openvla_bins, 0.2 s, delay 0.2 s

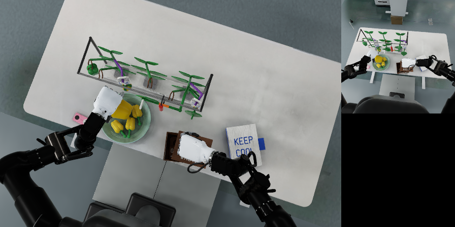R 80 129 1432, -2 15 99, -97 -25 2, 23, tips -26 117 185, -32 166 206, -38 125 157, -59 130 148, -79 136 140. L -207 -27 1480, 8 16 98, 42 -90 12, 88, tips 8 91 194, 5 210 194, 23 127 151, 45 133 146, 66 138 140. Camera 1560, 0 -13 -99

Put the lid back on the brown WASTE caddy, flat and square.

122 126 128 130 127 121 19 128 128 128 128 128 128 128 128 128 128 128 128 128 128 128 128 128 128 128 128 128 255 128 128 128 128 128 128 128 128 128 128 128 128 128 128 128
